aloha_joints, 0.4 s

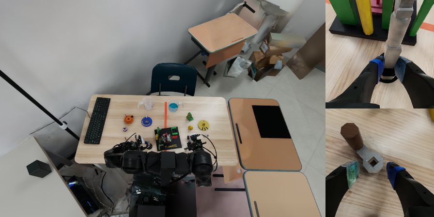R joints -11 14 0 70 -3 14 -13, 269 -208 15, 66 9 -74, 28 -95 14, 36. L joints -18 -44 68 52 -10 -29 -43, 219 124 46, 29 -82 -49, -94 -33 0, 14. Camera -172 31 1268, 50 0 -87, 3 -100 2
[-0.319, -0.773, 1.193, 0.900, -0.167, -0.511, -0.743, 0.15, -0.194, 0.244, 0.007, 1.229, -0.044, 0.250, -0.233, 0.40]

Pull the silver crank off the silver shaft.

[-0.322, -0.768, 1.193, 0.891, -0.167, -0.512, -0.748, 0.29, -0.194, 0.244, 0.007, 1.229, -0.044, 0.250, -0.233, 0.40]
